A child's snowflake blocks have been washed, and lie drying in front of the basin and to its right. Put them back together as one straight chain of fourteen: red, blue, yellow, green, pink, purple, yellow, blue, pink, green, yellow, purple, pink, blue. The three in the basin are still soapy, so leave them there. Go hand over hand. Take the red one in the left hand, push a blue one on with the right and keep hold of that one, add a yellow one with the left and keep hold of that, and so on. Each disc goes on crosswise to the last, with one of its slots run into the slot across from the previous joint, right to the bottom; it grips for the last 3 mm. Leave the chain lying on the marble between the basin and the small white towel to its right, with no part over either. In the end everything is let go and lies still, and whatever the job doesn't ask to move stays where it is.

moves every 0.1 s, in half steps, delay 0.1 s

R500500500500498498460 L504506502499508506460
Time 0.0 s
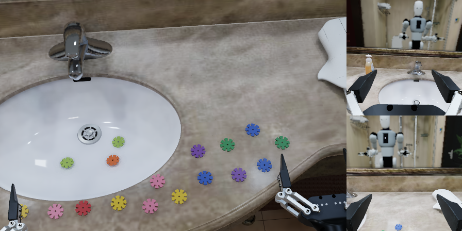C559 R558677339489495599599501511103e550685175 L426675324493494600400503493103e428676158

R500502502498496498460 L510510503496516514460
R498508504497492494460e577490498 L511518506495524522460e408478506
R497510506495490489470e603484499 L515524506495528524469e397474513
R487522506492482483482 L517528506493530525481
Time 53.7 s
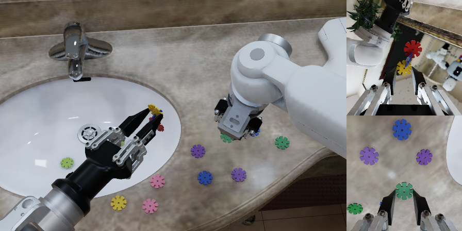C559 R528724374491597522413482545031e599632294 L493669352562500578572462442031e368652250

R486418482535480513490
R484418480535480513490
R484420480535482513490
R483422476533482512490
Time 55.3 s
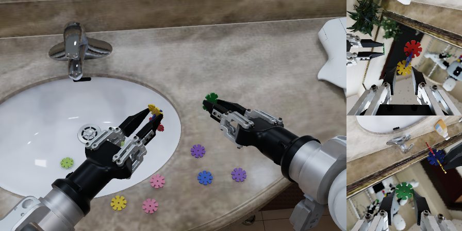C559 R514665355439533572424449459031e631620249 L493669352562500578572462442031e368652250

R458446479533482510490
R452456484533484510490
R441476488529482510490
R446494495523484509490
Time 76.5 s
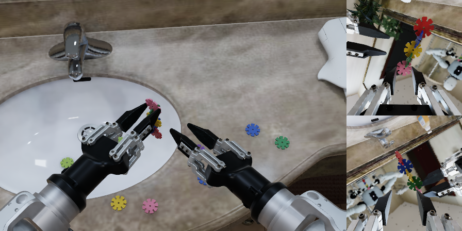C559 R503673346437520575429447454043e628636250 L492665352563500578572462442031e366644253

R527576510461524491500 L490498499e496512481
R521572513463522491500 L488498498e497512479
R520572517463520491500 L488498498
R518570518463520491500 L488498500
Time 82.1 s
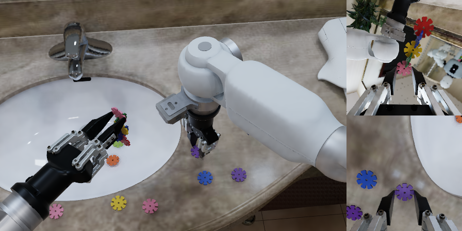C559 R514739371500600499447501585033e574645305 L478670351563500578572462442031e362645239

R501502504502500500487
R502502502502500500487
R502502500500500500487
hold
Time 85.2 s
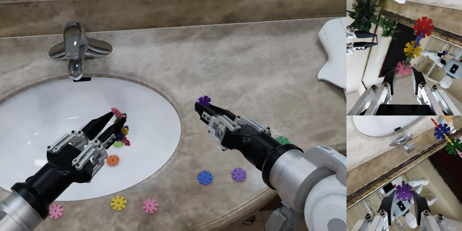C559 R511666355443532576424444467031e629621253 L479669351563500578572462442031e362646239

R486446480530480504490 L526500503
R482446486532480502490 L530502504
R463460489532480504490 L534502502
R454474496530480504490 L536502503e518530514
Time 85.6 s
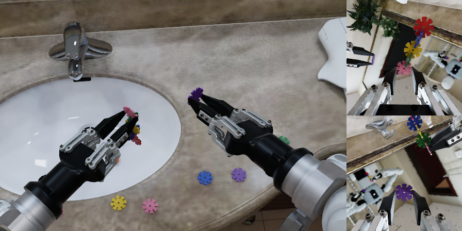C559 R507655351432515572432452446031e631620249 L484669351563500578572462442031e364649241

R466492498516488502490 L522500503e511522507
R471500502512492502490e491528523 L514500504
R464502501514490502490e488532529 L514502504
R461502503512492504490 L518502504
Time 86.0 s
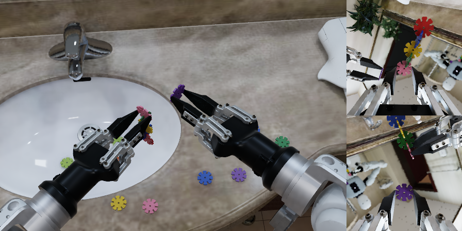C559 R500654349425505566438459433031e629624254 L489669352563500578572462442031e367653244

R473500503508494503490 L512502504
R482506502 L506502503
R488512502 L504502502
R488514500 L506504503
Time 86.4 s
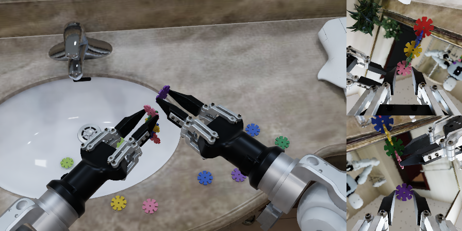C559 R495655350423501564441461429031e627628259 L492669352563500578572462442031e368655245

R490512501 L504502502
R490510503 L502504502
R490510503 L502502502
R492510501 L504502502
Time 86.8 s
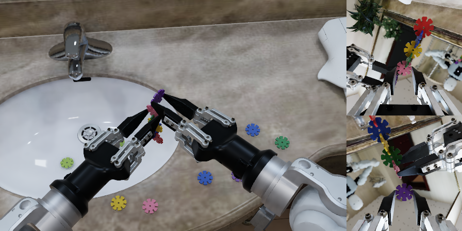C559 R493657350423501564441461429031e626630260 L493669352563500578572462442031e369655246

R496506501 L502502502
L500504502
L498504502
L498504502
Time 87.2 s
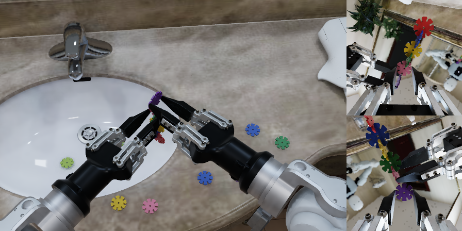C559 R492659350423501564441461429031e625630261 L494669352563500578572462442031e369656246

L498504504
L498504504
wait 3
R500504500
R500510500500500498490
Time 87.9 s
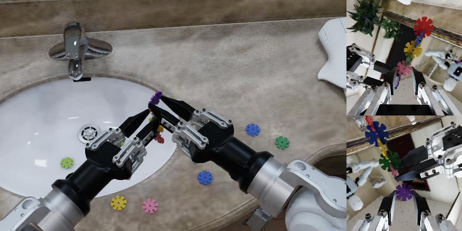C559 R492659350423500564441461429031e625631262 L493670352563500578572462442031e369656246

R500518500
R498522498
R498516498
R500514498 L500496500
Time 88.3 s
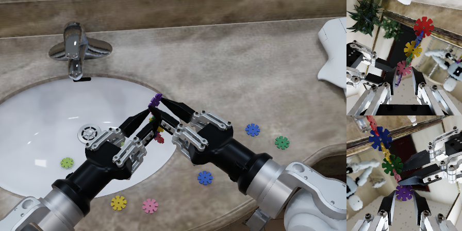C559 R492661350423501564441462429031e625631262 L493670352563500578572462442031e369656246

R502516498498500498490 L500494500
R501516496 L500492498
R501518496 L500486498502500498490
R502524496497500496490 L500480500504500497490
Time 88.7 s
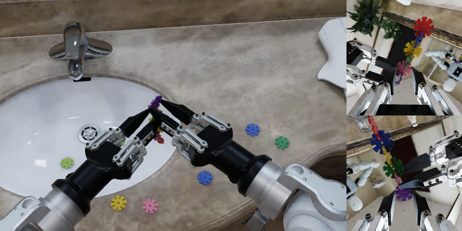C559 R492662350423501564441463429031e625632262 L493670352563501578572462442031e369656247

R504522497495500495490e501510490 L500480500
R504520499494500497490e501510490 L500482500
R504518497 L500482500
R504518499 L500482500
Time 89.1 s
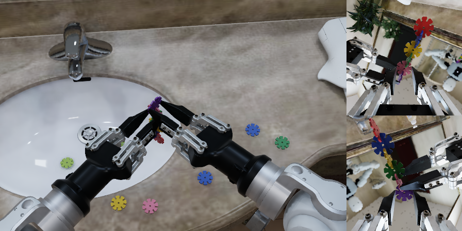C559 R492663350423502563441463429031e625633261 L493670352563500578572462442031e369656246

R504518499 L500482500
R504518499 L500484500
R504520499 L500486500
R504520499 L500488500
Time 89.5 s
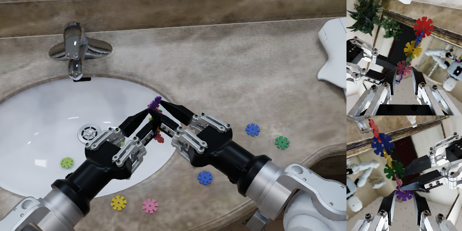C559 R492662350423501563441463429031e625633261 L493669352562500578572462442031e369656246

R504522499 L500490500
R504522499495500495490 L500492500
R504524499495500495490 L502494500
R506524497495500495490 L502494500
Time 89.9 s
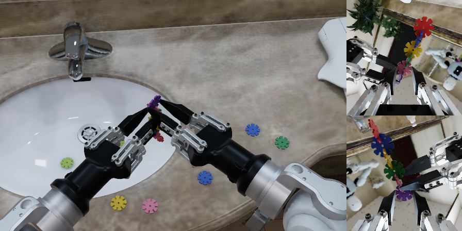C559 R492661350422501563441463428031e625633261 L493668352562499578572462442031e369655246

R506526497494502497490 L502496498
R506526497494502497490
R504528499495500495490
R504530499495500495490
R506528499495500495490
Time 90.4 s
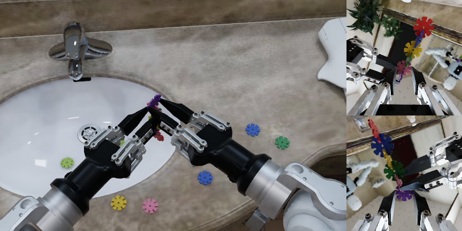C559 R492661350423500563441463428031e625633261 L493668352562499578572462442031e369655246

R506528499495500495490
R506530499495502495490
R504520499496502498490 L500510500498500502505
R502510500496502501490 L500520500496500503500
R502512500 L500518500496500503514
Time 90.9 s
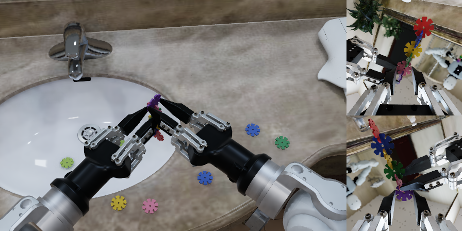C559 R492661350423500563441463428031e625633261 L493668352562498578572462442031e369655246

R502514500 L500518498496500503514
R502514498 L492522487496500503510
R502512498 L485526476
R502512498 L472534464485498508500
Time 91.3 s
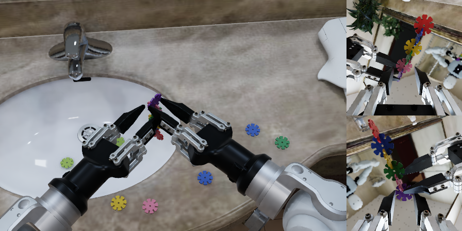C559 R492661350423500564441462429031e625633261 L491667351562498578572463442043e367653244

R502512498 L463544457474496513500
R502510498 L460562467465492518500
R502506500 L462574479461490519500
R504504502 L467578490459490521500
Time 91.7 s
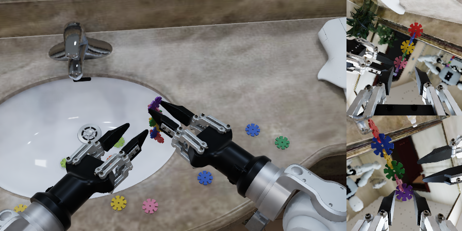C559 R492663350423501564441462429031e625633261 L485673345558518580578459453044e363648240

R504504502 L468580496459490521500
R504504501e501510492 L472580498461492521500
R504504501e501510492 L474584497461492521500
R504504502 L472582494461490521500e515518526
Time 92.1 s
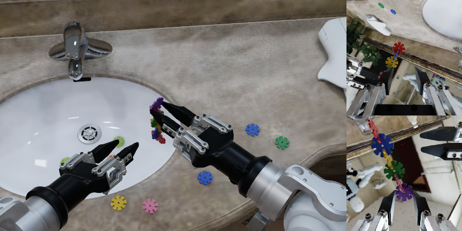C559 R493664350423502564441461430031e625634261 L481685345549545575586459469044e364647243

R504502502 L472584494461490521500e520524531
R504502502 L475584491461490519500
R506502503 L475586491459490521500
R506502503 L475584489459490521500
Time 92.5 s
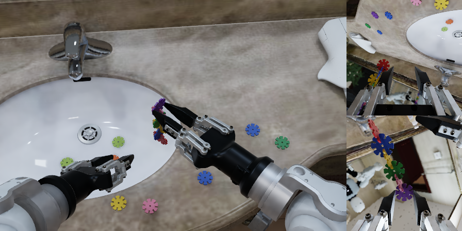C559 R494665351423502564441461430031e625635260 L478696344539565565591462484044e368650250

R506502503 L477582491461492521500
R506504503 L477584489461492521500
R505504505 L477584489461490521500
R506504503 L477584487461492521500
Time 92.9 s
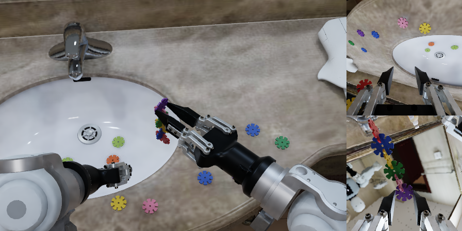C559 R495666352423502564440462429031e625635260 L475709342524586546596472501044e377653263

R504504502e501512492 L477584489461492521500
R504504502e499512492 L477584491459490523500
R504504502 L479582489459492523500
L481556493476496515500e525470544
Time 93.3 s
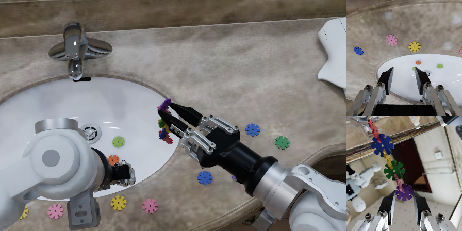C559 R496668352423502564440461430031e625636259 L475722341511597523598486512044e386653274

R500498500 L477552493478496513500e517460540
R500496500 L475554491474496515500
L479556493474496515500
L479542491484496512500e518472529
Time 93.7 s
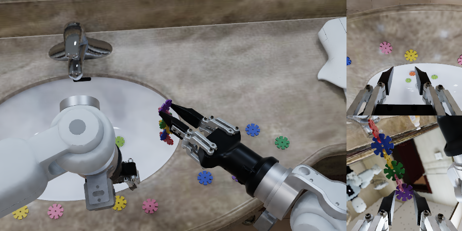C559 R496668352423502564440461430031e625636259 L474728340505599510598494517044e392649283

R500496500 L481536491489498509500e507462523
L479536493491500509500
R500500500 L479538491491500507500
L481534488489500507500e508476515
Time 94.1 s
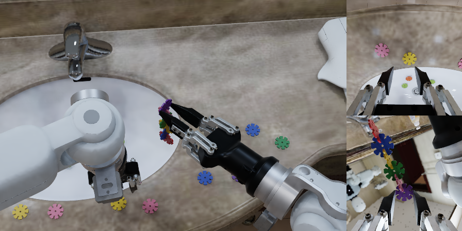C559 R496668352423501564441461429031e625636259 L474731341502600506598497519044e395645287

R502500502e499512494 L481534488489500507500e508466519
Re499512494 L478530495493500507500
R500504500 L479532491491500507500
R498504498 L483528488491500505500e507480511
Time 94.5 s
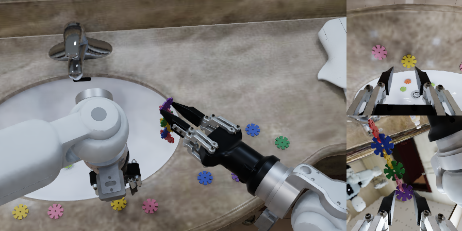C559 R496668352423501564441462429031e625637258 L474735341500600503598499520044e397641290

L482522486493502505500e501478508
L477516493497502506500
L481516490
L483518488494500503500
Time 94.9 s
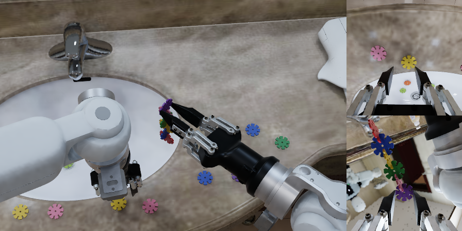C559 R496668352423501564441462429031e625638258 L474736341500600502598500520044e398638291

L483518488494500503500
L485512492
L493508493
L494504497
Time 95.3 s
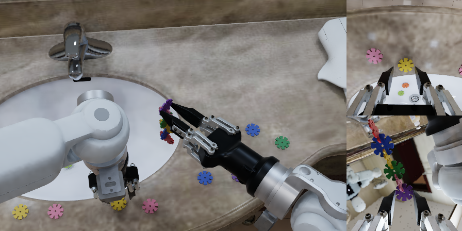C559 R496668352423501564441462429031e625638258 L472737339498600500598501520044e398639291

hold
hold
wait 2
L500506500
L500512500
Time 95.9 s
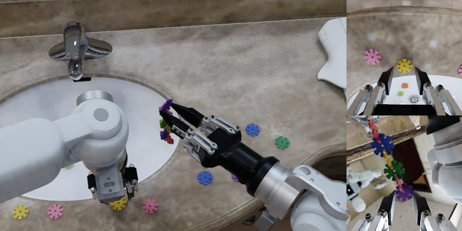C559 R496668352423501564441462429031e625638258 L471738339498600500598502520044e398638291

L502512498
L504508499e503478508
L504502501e503476508
hold
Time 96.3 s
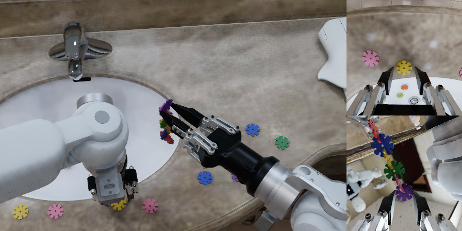C559 R496668352423501564441462429031e625638258 L471739339498600500598502519044e398637292

hold
hold
hold
L502502500500500500474
L502502500500500500474
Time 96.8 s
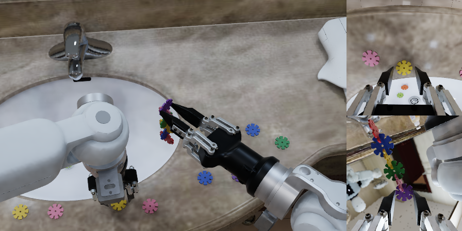C559 R496668352423501564441462429031e625638258 L472739339498600500598502519038e398636292

L500502500500500500481
L500502500500500500488
L500502500500500500488
L500502500500500500488
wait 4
L500500500
L500498500
L500478500509502495490
L500460500517504492490e462468485
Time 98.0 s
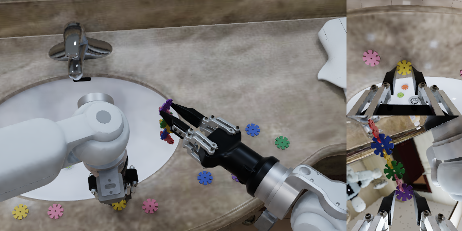C559 R496668352423501564441462429031e625638258 L471738339499600502598501519031e396635291

L504438501524508489490e445462473
L508426501530510486490
L508422499532510484490
L511420495532512484490
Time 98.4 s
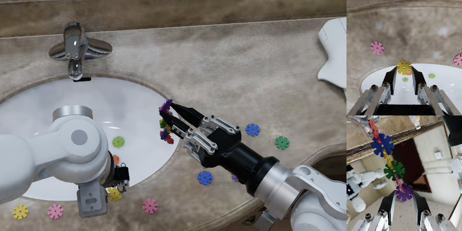C559 R496668352423501564441462429031e625638258 L470728341507598519598491515031e386630285

L513420496533512482490
L510420497531510482490
L510420497530510484490
L510418501532510484490
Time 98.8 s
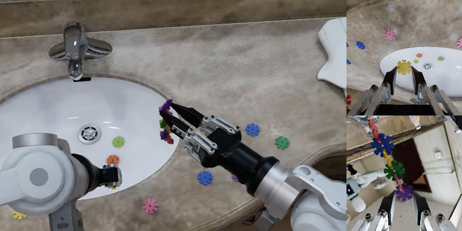C559 R496668352423501564441462429031e625638258 L471710342521588542597476503031e373627272

Re499510496 L508422499532510484490e456504434
Re499510494 L506422499532510484490e459508430
L507424495530510484490
L506422497532510484490
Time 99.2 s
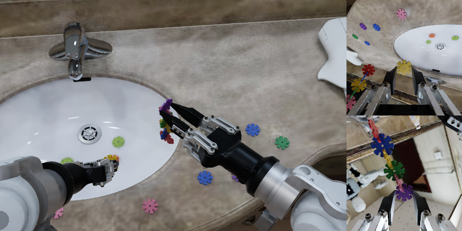C559 R496668352423501564441462429031e625639257 L472695343533573560593466489031e365627258

L506422499532510484490
L506426497530510486490
L504426499530508486490
L504424501530508484490
